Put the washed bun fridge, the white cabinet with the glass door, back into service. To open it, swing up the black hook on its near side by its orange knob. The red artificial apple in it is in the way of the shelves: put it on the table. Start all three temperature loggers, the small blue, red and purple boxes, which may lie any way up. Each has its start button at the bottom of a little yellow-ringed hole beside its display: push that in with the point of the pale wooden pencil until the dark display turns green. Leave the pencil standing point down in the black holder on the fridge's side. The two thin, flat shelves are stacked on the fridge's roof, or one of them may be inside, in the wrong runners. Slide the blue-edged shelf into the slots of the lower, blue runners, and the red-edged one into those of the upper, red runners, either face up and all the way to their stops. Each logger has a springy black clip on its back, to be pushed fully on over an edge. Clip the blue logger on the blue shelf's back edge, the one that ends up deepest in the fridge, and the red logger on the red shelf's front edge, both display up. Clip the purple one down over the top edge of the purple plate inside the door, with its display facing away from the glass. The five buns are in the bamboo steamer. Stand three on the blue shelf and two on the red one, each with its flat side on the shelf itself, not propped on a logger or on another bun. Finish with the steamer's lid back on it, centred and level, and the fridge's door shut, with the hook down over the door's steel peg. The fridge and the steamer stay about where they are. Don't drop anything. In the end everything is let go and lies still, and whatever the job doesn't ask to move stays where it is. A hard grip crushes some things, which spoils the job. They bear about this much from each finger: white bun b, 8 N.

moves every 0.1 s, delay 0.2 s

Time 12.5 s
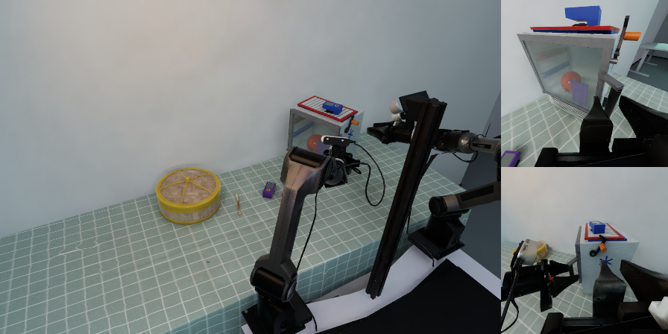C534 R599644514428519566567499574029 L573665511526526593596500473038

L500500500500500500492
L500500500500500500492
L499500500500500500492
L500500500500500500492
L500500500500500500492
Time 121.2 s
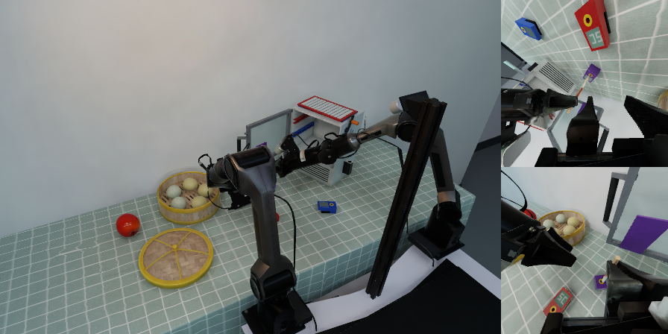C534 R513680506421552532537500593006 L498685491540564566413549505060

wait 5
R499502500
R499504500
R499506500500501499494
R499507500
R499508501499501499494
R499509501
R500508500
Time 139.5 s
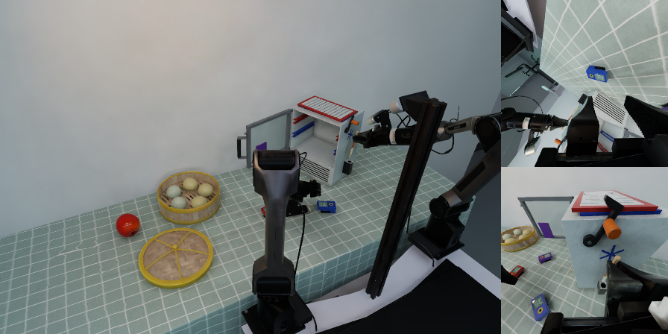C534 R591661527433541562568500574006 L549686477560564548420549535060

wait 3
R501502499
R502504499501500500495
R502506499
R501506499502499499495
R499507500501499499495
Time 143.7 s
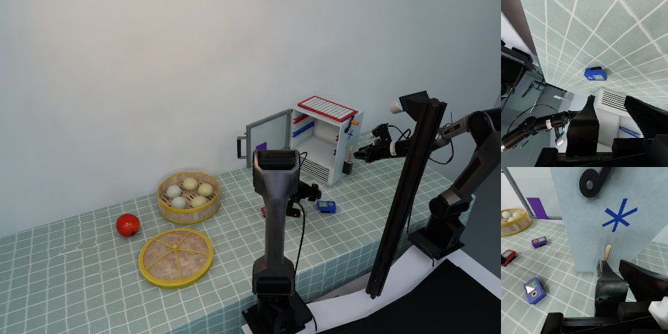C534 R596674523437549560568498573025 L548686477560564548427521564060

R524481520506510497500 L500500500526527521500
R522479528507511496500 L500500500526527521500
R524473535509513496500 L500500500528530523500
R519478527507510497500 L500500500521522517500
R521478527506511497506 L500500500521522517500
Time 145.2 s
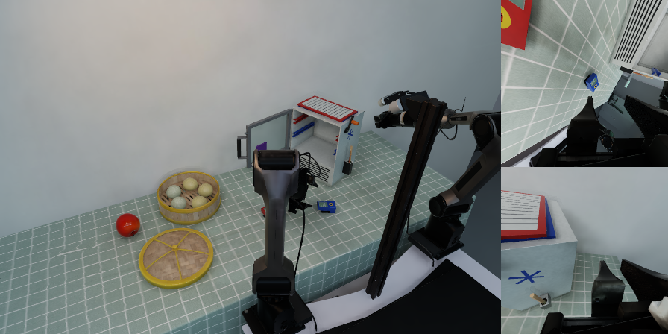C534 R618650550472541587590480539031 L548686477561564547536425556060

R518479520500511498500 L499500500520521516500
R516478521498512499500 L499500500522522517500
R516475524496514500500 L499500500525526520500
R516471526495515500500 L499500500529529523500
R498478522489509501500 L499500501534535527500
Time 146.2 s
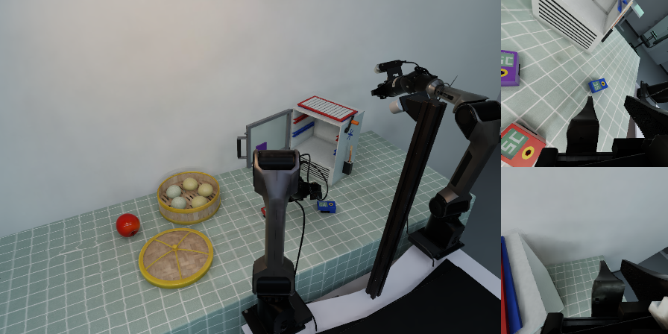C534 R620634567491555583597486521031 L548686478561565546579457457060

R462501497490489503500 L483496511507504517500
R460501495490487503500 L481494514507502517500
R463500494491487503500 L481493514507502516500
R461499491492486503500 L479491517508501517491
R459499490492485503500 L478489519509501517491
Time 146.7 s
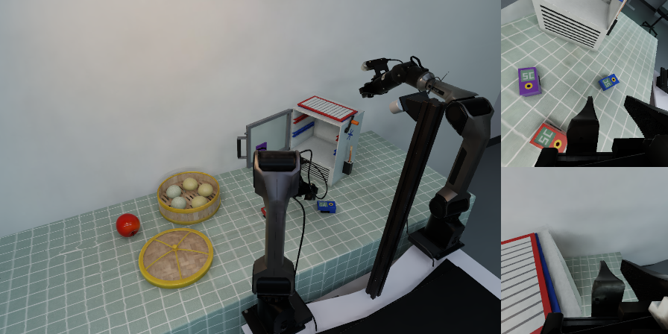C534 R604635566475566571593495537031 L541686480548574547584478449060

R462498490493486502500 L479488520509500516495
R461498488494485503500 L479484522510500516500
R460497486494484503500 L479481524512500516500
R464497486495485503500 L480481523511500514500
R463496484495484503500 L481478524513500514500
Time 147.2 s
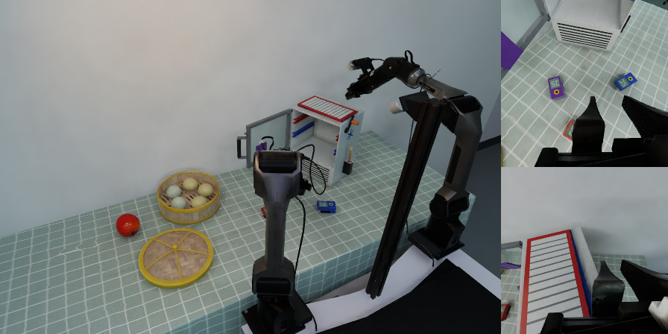C534 R587636562459570558583504555031 L534682486533578554585501447052

R462496483496483503500 L482474526514500514500
R466495484496485503500 L485474525514500512500
R479496489498490501500 L486469528516501513494
R491497494499495500500 L486464531519502513494
R498497498 L489469525516501511500
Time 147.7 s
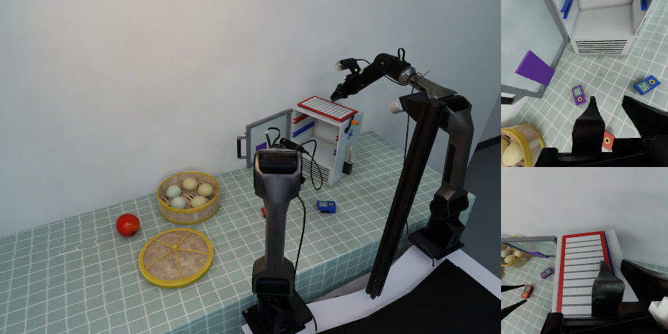C534 R573635556445571544571511570031 L528676494521574564582523448049

R500497499 L490466526517502511500
R500497499 L491462527518502512500
R500497499 L493468523515502510500
R500498499 L492465524517502512500
L492462525518503514500
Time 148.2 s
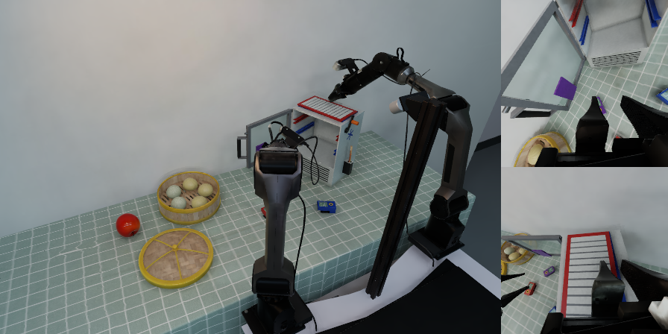C534 R573635556445571543570511571031 L525665503513562577576544452047

L493468521515502511500
L492466522516502513494
L491464523517501515494
L489460526519501518500
L488458527520500519500
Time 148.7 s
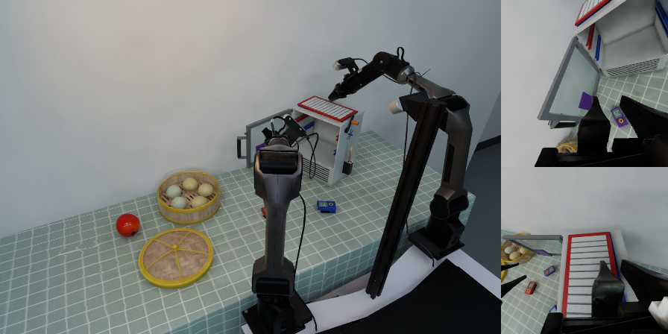C534 R573634555445571543569511571031 L523653510508548587567562459041

L487460526519499519500
L487461524519498519500
L489462523519499519493
L491462522519500519493
L500464521520503519500
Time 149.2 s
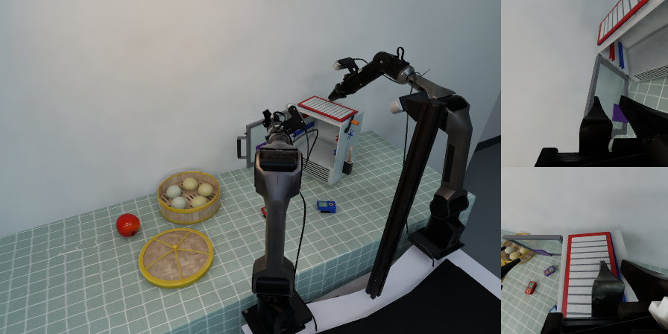C534 R573634555445571543569511571031 L518639519499527596548584477038

L505465520520505518500
L514470517519509516500
L520474515518512515500
L528481513517515513500
L532487511515518512500
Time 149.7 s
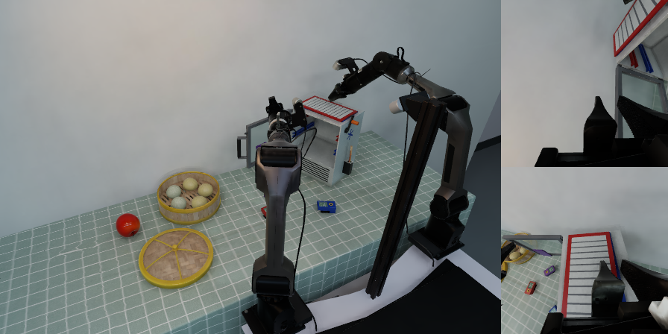C534 R573634555445571543569511571031 L523629526506505600525597494035

L535496507512520511500
L537503504509521511500
L537510501506521510500
L533513499504519508500
L526513498503516506500
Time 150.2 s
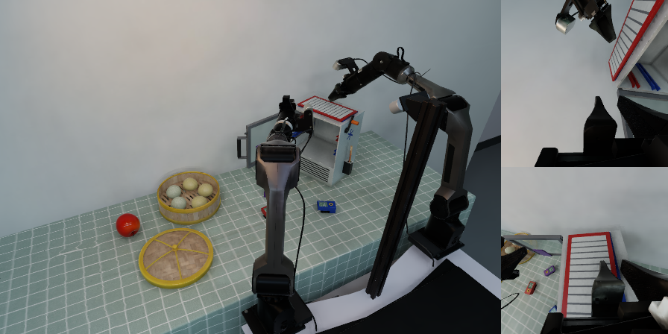C534 R573634555445571543569511571031 L537630529532495595509600502035

L520511498502514504500
L514509498501511503500
L511507498501509502500
L509506498501507502500
L507504499501506501500
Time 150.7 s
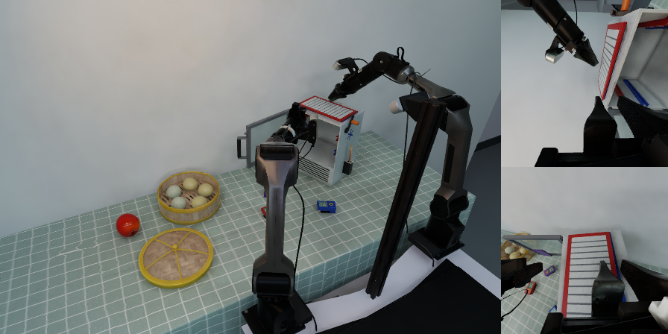C534 R573634555445571543569511571031 L546637527549498587503600501035

L506504499501505501500
L505503499501505501500
L505503500501505501500
L505503500501505501500
L503501500501504500500
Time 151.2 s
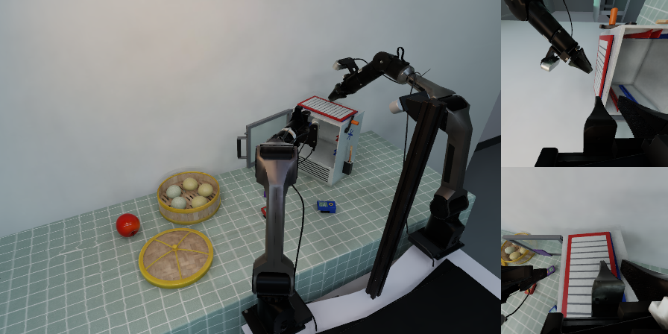C534 R573634555445571543569511571031 L548640526554500584500600499035

hold
L500497501
L499497502
L499497502
L499498501
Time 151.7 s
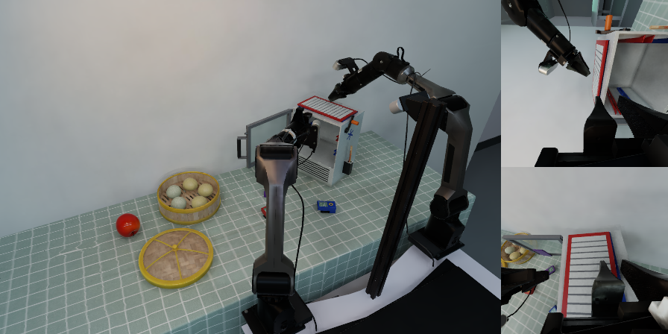C534 R573634555445571543569511571031 L549640526556501583500600499035

hold
hold
hold
hold
R502508502 L505500505
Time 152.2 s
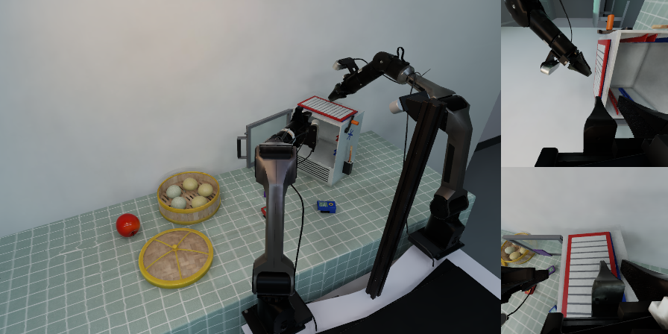C534 R573634555445571543569511571031 L549640527557500582500600500035

R505516504500501500500 L510500509
R504520503 L512501513
R504518503 L513503514
R503508502 L513504515
R503503501 L512503516
R498503494 L508503511
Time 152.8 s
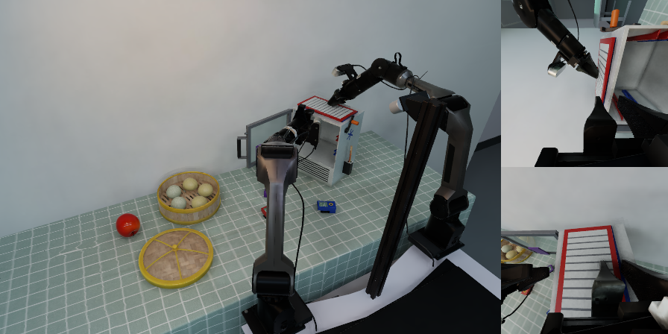C534 R573640556444571543569511571031 L553639531557498582501600502035

R493503488 L504503505
R489503485 L502503502
R486503483 L502503501
R490503487 L502503501
R491504487 L502503501
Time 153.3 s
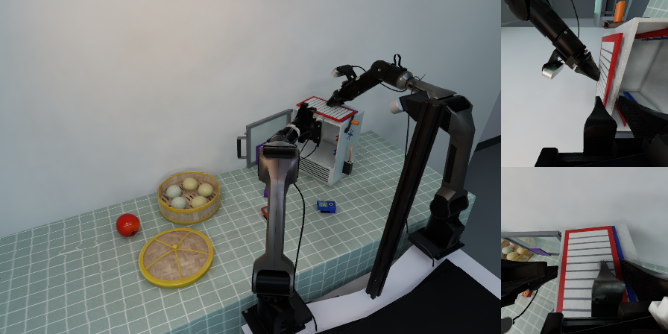C534 R571640553444570544570511571031 L554639534557498582501600502035

R492503488 L501503501
R491503487 L501502500
R493503490
R494503490
R495503491
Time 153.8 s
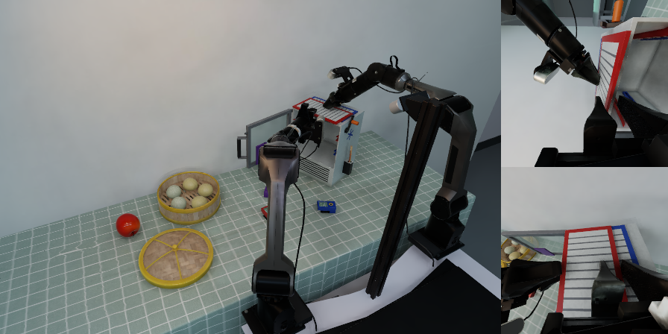C534 R567640550444570544570511571031 L555640534557500582500600500035

R494503490
R493503489
R494503490
R496503492
R498503495
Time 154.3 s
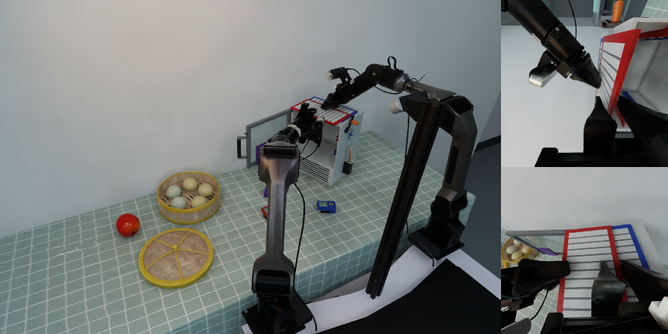C534 R565640548444570544570511571031 L555640534557500582500600500035

R499503496
R499503496
R499503496 L500500500500500500466
R500503497 L500500500500500500466
R500503498 L500500500500500500481
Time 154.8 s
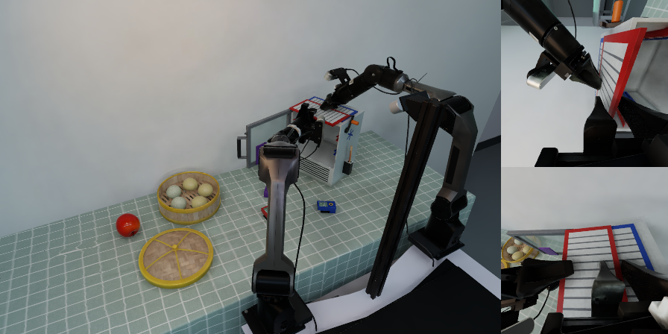C534 R564640547445570544570511571031 L555640534557500582500600500020

R501503499
R500503499
R500502499
R500502499
R500502499
R500502499
R500502499
R500502499
R500502499
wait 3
R500492499
R500482499
R506479506
R511478514
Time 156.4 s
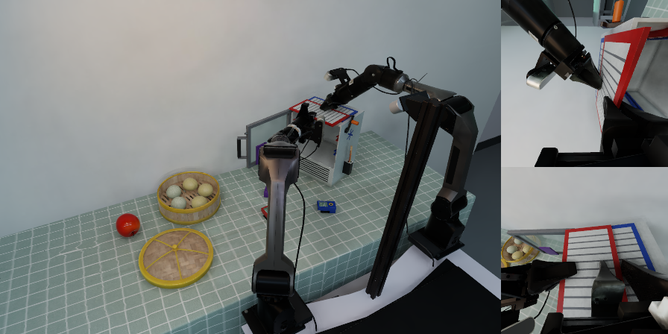C534 R565640546446572543570510571031 L555640534557499582500600501005

R516480524502500504500
R519482530503499505500
R520486533504499505500
R520487533505499505500
R513486524505500505500 L500495500
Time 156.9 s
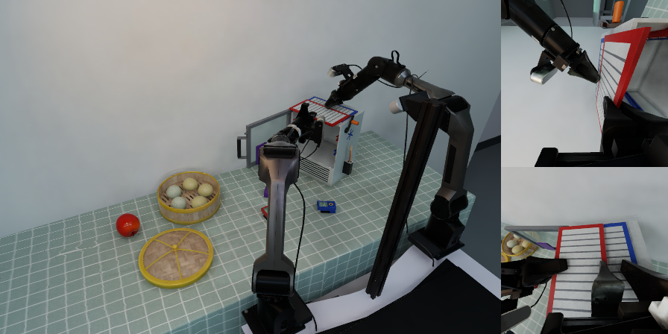C534 R571639551446575538567511573031 L555640534557499582500600501005

R506484516505501504500 L500490500
R502483511505502504500 L493489494
R500483510505502505500 L486488488
R500483510505502505500 L479490480
R500483510505502504500 L475491476
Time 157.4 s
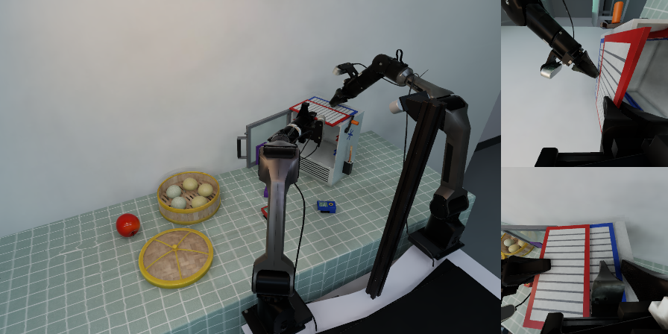C534 R574640555446575537567512574031 L554640533557501582499600499005

R500486508505502504500 L474491473
R501490507503502503500 L475492472
R501495505 L477492467
R501497502 L479492463
L484503467503501499496
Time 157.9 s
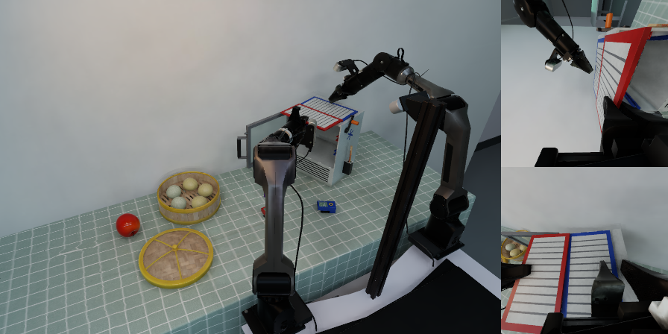C534 R574636557443572541567511573031 L544640523556502583499600497005

L487514472503500499496
L492510483504500499496
L494508491505499498496
L495506498506499498496
L495510500506499497496
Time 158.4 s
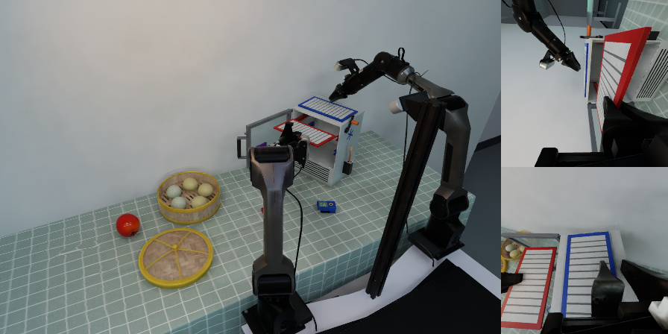C534 R574636557443571541567511573031 L540649513555505583498600495005

L495511501505499498496
L495507500504499498496
L496499500504499497496
L499493503505500497496
L502490505505500497496
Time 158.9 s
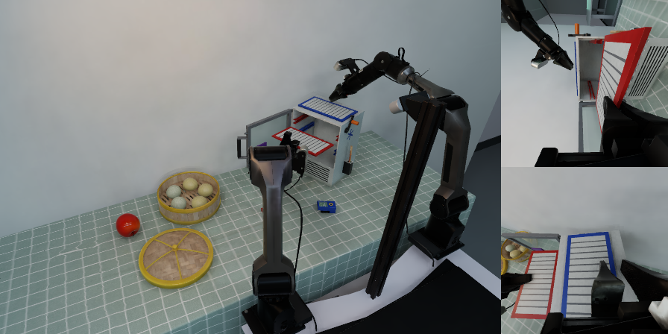C534 R574636557443571541567511573031 L539657513554505584497600496005

L503489507505500497496
L504486508505500498496
L505485509506500498496
L506486509505501498496
L503488507505500498496
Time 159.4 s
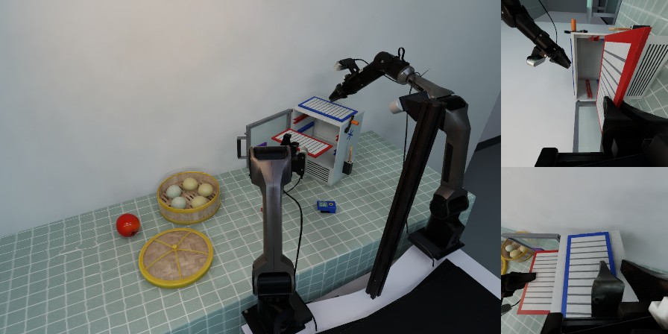C534 R574636557443571541567511573031 L539659515554504584498600496005

L501488505504500498496
L500488503504500498496
L500486502504500498496
L500486502504500498496
L500486502504500498496
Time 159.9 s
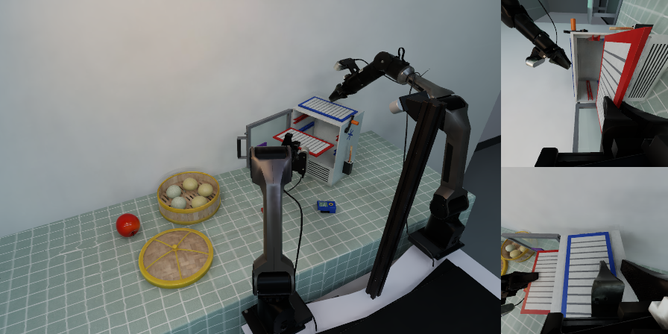C534 R574636557443571541567511573031 L540659516554504584499600497005

L501487501504500498496
L501490500503501499496
L501492499
L501494499
L501496499
L500498499
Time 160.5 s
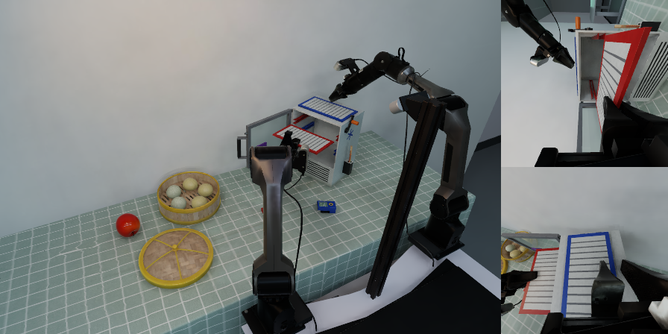C534 R574636557443571541567511573031 L540657517553501585500600499005

L500498499
hold
hold
hold
hold
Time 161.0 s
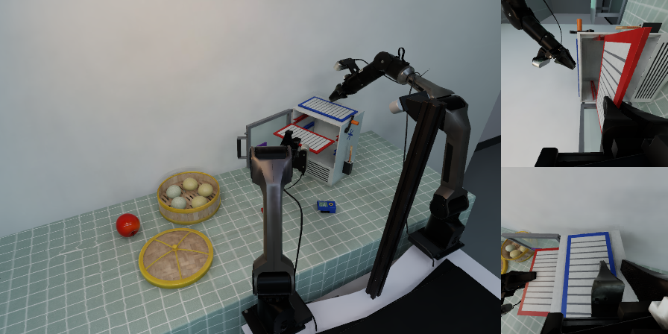C534 R574636557443571541567511573031 L540656517554500584500600500005

hold
L502500502
L504499504
L505499506
L506501507
L505504506
L502508504497499500496
L500511503497498500496
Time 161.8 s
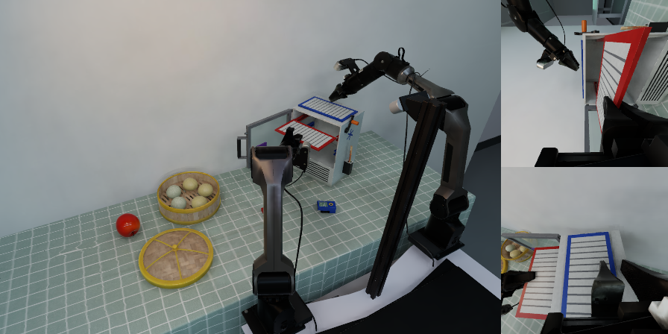C534 R574636557443571541567511573031 L542653518555498583500600503005

L500511503497498500496
L500511503497498501496
L500511503497499501496
L500510502497499501496
L500506501
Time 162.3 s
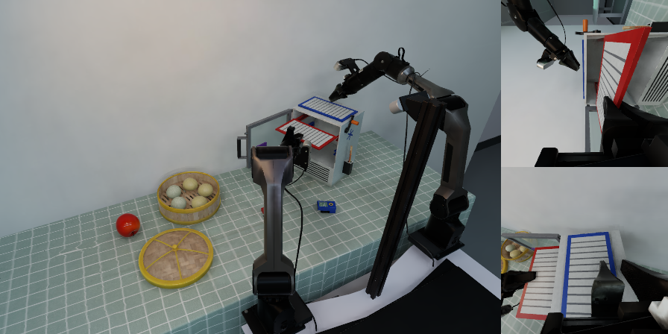C534 R574636557443571541567511573031 L542654518554499584500600502005

L500502501
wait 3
L500501501
L500503502
L500502502
hold
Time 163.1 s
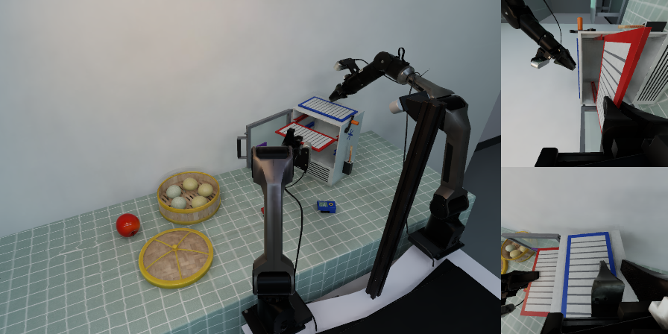C534 R574636557443571541567511573031 L542656519554501584499600499005

hold
L500498500
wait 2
L502498502
L504497503499500500496
L505497505
L505498505498500501496
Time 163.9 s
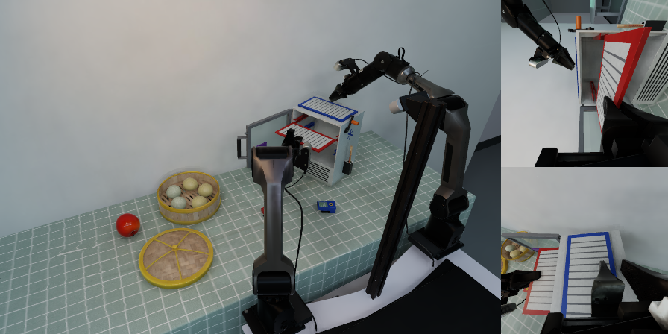C534 R574636557443571541567511573031 L543656520554500584499600500005

L505498505497500501496
L506499505497500501496
L505500503
L503500501
hold
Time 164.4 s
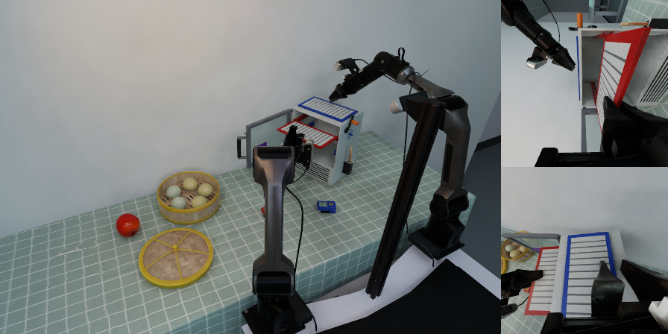C534 R574636557443571541567511573031 L544655522553503585498600498005

hold
hold
L504501503500500499496
L507501506501500498496
L509501509502500498496
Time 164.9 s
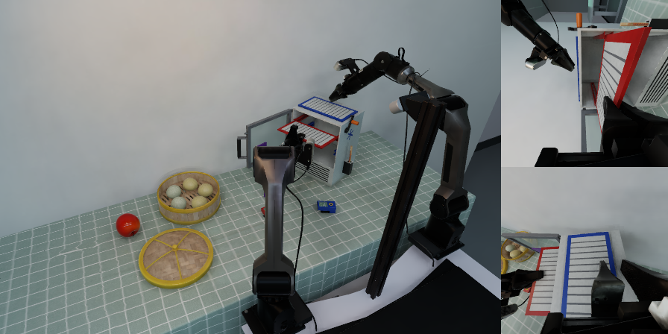C534 R574636557443571541567511573031 L545655522553503585498600497005

L510500510503500498496
L509499510
L509499509
L508498508
L504499505
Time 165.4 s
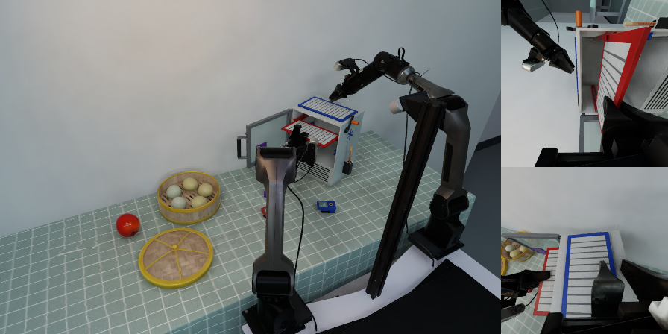C534 R574636557443571541567511573031 L549656526554501584500600499005

L504499505
L504499505
L505499506
L504499505
L502499503
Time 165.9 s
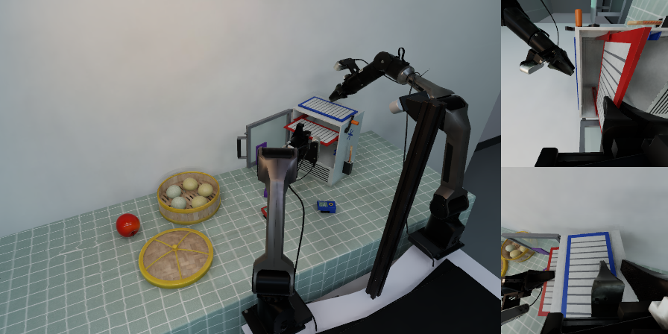C534 R574636557443571541567511573031 L551656528554500584500600500005

L501499502
L501499502
hold
hold
hold
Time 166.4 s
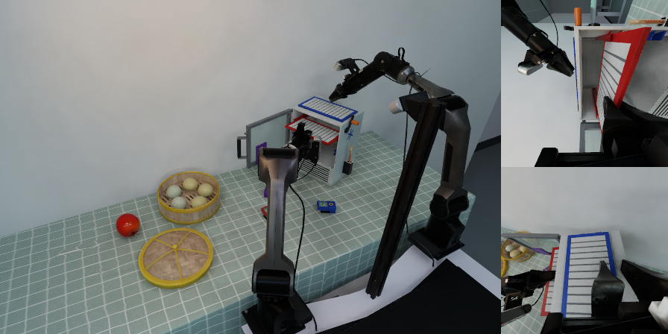C534 R574636557443571541567511573031 L552656529554500584499600500005

L499499500500499499532
L500499500500499499532
L500499500500500500523
hold
hold
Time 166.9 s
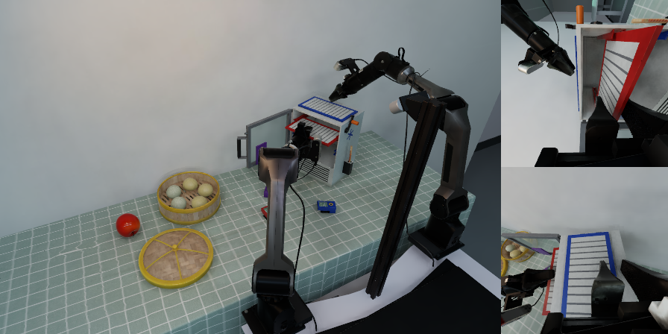C534 R574636557443571541567511573031 L552655530553499585501600500036

L500502499
L500502499
L500502499
hold
hold
hold
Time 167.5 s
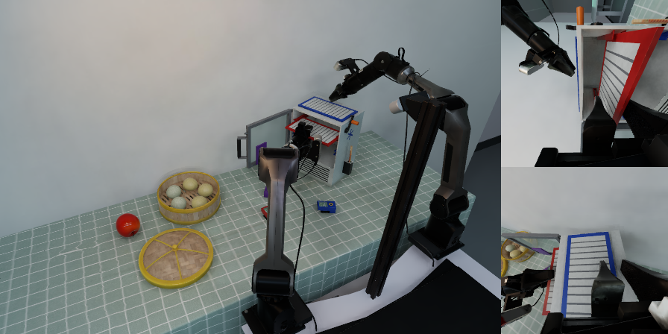C534 R574636557443571541567511573031 L552655530554500584500600500036

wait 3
L492501494
L485500489
L481498484500499500500
L479496482
L474489486500493500500
L468482491501489501500
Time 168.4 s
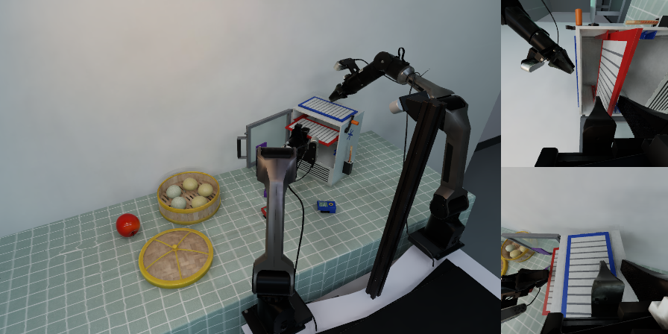C534 R574636557443571541567511573031 L547655525553501585500600499036

L466480496501486501500
L460482498499483501508
L457486497497482501508
L459489496497483501500
L458491494496483500500
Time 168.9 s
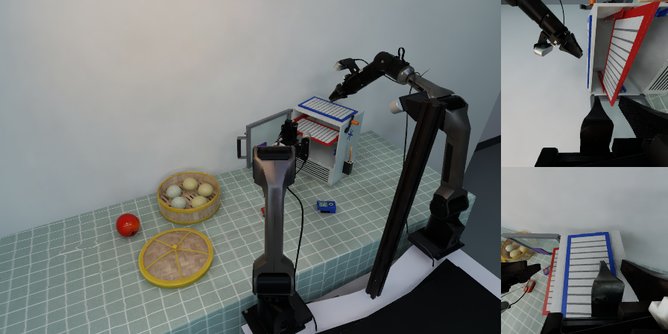C534 R574636557443571541567511573031 L534647522538501593498600500043

L456493492495482500500
L459495492495483500500
L458497490494483499500
L457499487493483498500
L460501487492484498500
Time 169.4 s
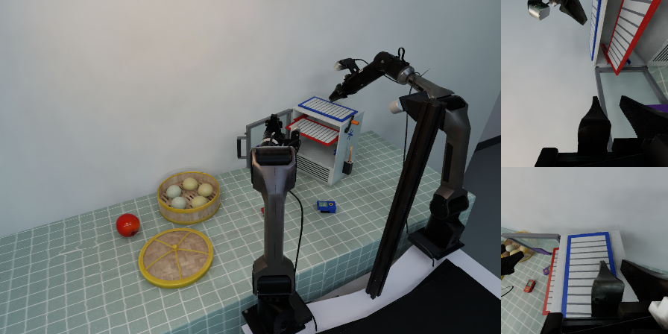C534 R574636557443571541567511573031 L518642519516505599499600495043

L460504485491484497507
L459507483490484496507
L464509484491486497500
L464512482490487495500
L464515480488487494500
